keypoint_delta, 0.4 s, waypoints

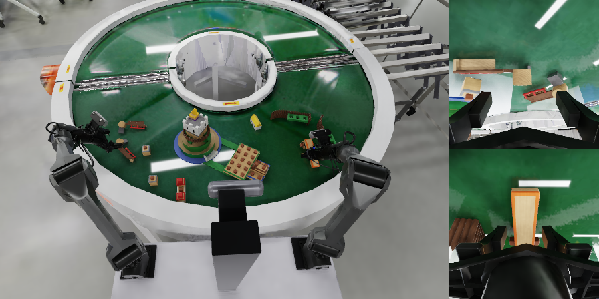R 394 886 596, -11 84 53, -98 0 -20, 53. L -460 846 633, 40 77 49, -73 -6 68, 85. Camera 920, 1 82 57, 100 -1 0

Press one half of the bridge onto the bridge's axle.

R496499508497500503488495499 L500500500497500503503501497
